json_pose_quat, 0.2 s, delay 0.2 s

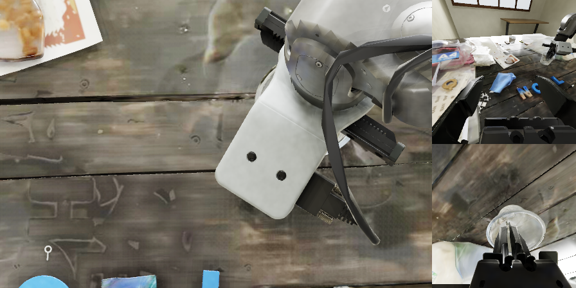R 312 -61 26, -1 -1 -100, 57 82 -1, 4. L 164 277 146, 89 -38 -25, -37 -92 8, 82. Camera 135 6 704, 23 0 -97, -1 -100 -1
{"right": {"position": [0.312, -0.061, 0.026], "rotation": [0.001, -0.299, -0.954, 0.007], "gripper": 0.004}, "left": {"position": [0.164, 0.277, 0.146], "rotation": [0.147, 0.779, -0.127, 0.597], "gripper": 0.082}}

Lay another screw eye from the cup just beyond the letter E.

{"right": {"position": [0.312, -0.056, 0.052], "rotation": [0.002, -0.298, -0.955, 0.002], "gripper": 0.000}}
